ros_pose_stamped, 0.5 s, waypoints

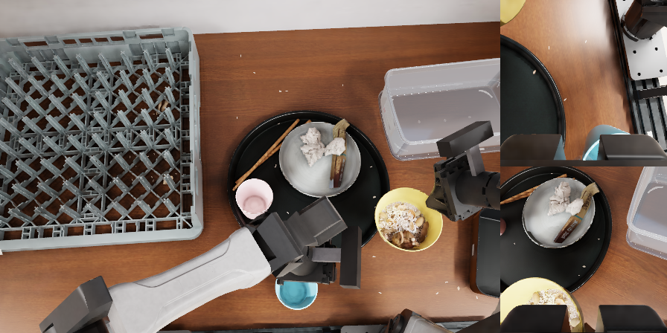R 241 -314 155, 39 38 -84, 46 -87 -18, 2. L 136 -59 109, -11 -42 -90, -99 16 5, 5. Camera 37 17 902, 36 1 -93, -3 -100 -2
right_pose: {position: {x: 0.2412, y: -0.3141, z: 0.1545}, orientation: {x: -0.937, y: -0.205, z: -0.241, w: 0.148}}
right_gripper: {position: 0.0020}
left_pose: {position: {x: 0.1363, y: -0.0587, z: 0.1094}, orientation: {x: 0.637, y: -0.738, z: 0.124, w: 0.184}}
left_gripper: {position: 0.0046}

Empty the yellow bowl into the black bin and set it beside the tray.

right_pose: {position: {x: 0.2294, y: -0.3770, z: 0.1573}, orientation: {x: -0.949, y: -0.167, z: -0.235, w: 0.129}}
right_gripper: {position: 0.0000}
left_pose: {position: {x: 0.1385, y: -0.0604, z: 0.0807}, orientation: {x: 0.637, y: -0.741, z: 0.111, w: 0.180}}
left_gripper: {position: 0.0000}
